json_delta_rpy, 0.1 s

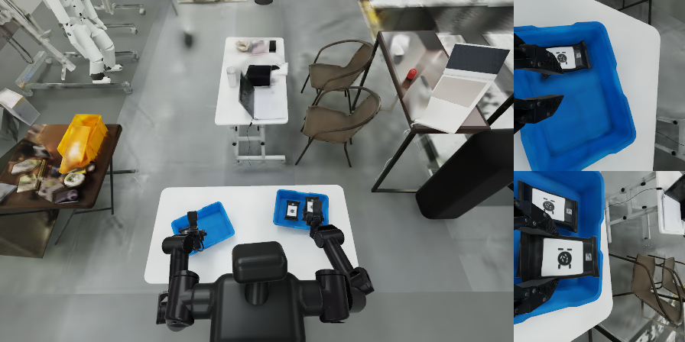R 538 -314 109, 71 -10 -70, -14 -99 1, 59. L 410 330 137, 44 15 -88, 16 -98 -8, 33. Camera -114 -18 1574, 54 1 -84, -1 -100 -2

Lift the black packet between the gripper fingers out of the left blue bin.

{"right": {"position": {"x": 0.0, "y": 0.1, "z": 1.4}, "rotation": {"roll": 0.1, "pitch": -0.3, "yaw": 0.3}, "grip": 0.41}, "left": {"position": {"x": -2.5, "y": 20.2, "z": -9.8}, "rotation": {"roll": -0.6, "pitch": 0.4, "yaw": 6.0}, "grip": 0.31}}
